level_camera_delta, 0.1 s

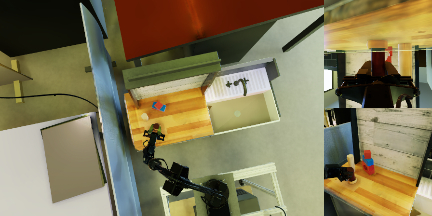R -23 1166 83, 21 34 92, -97 -1 23, 27. Camera 1220, 0 99 15, 100 0 0

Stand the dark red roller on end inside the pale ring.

R500508500500500499488
